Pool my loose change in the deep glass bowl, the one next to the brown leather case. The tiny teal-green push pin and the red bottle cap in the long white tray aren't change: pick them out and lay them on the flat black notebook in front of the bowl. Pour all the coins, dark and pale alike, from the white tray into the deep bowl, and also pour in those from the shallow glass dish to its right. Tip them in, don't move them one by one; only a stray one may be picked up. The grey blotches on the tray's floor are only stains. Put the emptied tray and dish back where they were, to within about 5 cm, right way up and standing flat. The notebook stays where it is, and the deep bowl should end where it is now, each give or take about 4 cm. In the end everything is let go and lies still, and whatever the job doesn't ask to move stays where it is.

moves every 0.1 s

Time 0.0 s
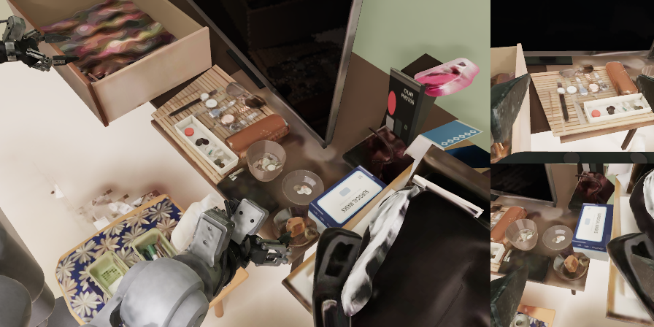C553 R511668348543559568584501445089e427619221 L396670472586528544547495412088e256676400

L508508500498499503495
L517516501496498506495
L533530499493497510486e515465555
L542540499491496514488e529456574
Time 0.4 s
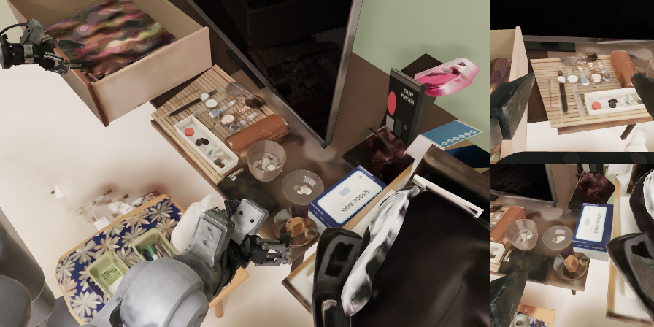C553 R511668348543559568584501445089e427619221 L403676473581536546551493414082e258670411

L548546498490496516481
L548546502490495516486
L548547502490495516481
L547548504490495516487
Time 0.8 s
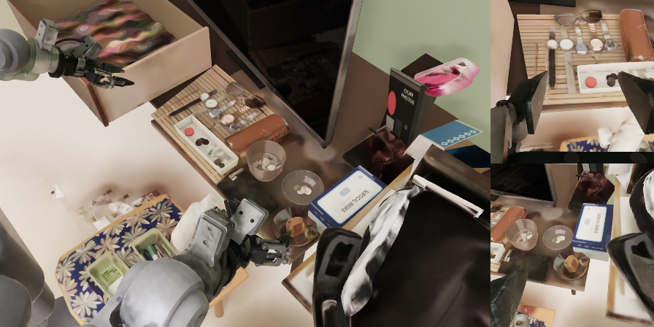C553 R511668348543559568584501445089e427619221 L425697473565563542559493420057e286653446

L544549505490495516484
L542551507490494516489
L538554507491493515489
L534557508491493515493
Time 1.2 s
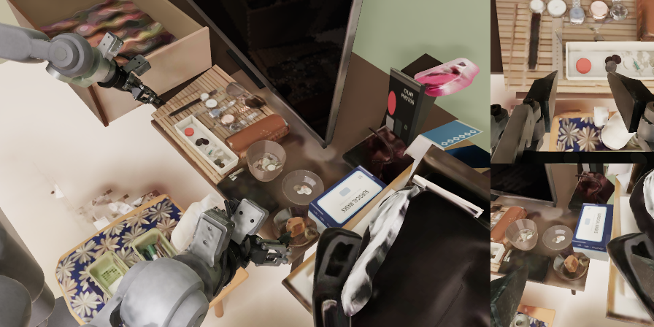C553 R511668348543559568584501445089e427619221 L443718473546581536566495425042e319646461

L527560507491494514500
L522559508492494513500e561501504
L514546507494495510500e546500501
L510530507497497506500
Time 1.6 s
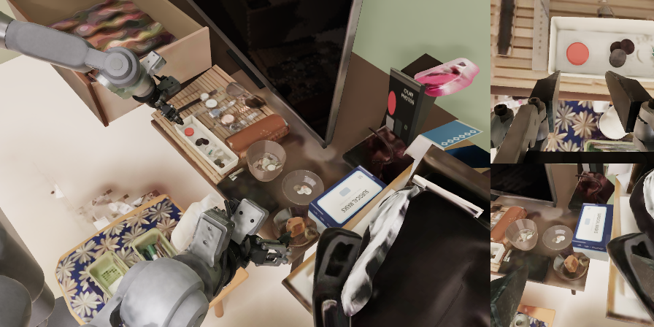C553 R511668348543559568584501445089e427619221 L451738474531591529571499430040e341646463

L504514506499498503500
L500507501
hold
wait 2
L502510503
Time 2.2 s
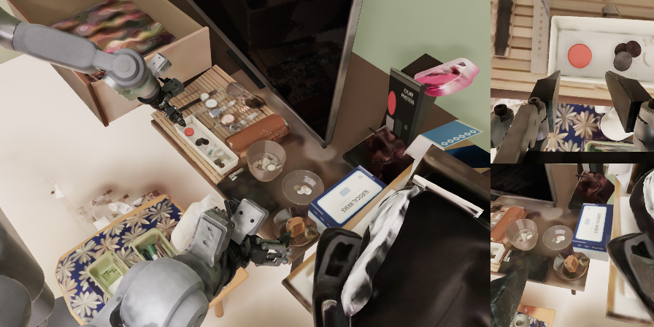C553 R511668348543559568584501445089e427619221 L452741475529591529572499430040e344647463

L505519505
L507529508
L508532509
L506527508
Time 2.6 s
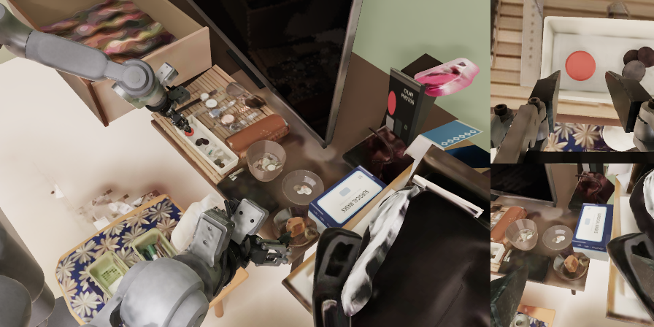C553 R511668348543559568584501445089e427619221 L455750478529591529572499430040e348651463

L504519506
L503511505e508497499
L503509504e507495499
L501503503500500500484
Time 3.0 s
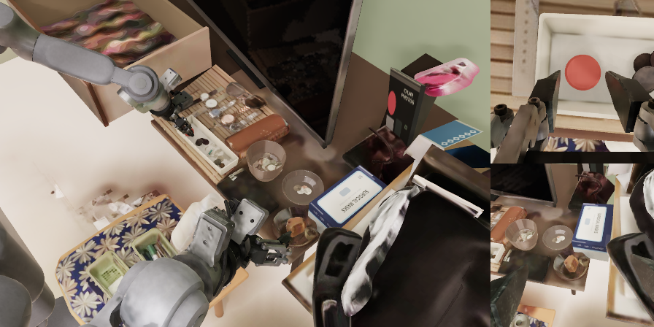C553 R511668348543559568584501445089e427619221 L456757479528591529572499430040e352652462

L501500502500500500484
L501499501500500500488
L500499501500500499495
L500499500500500499495
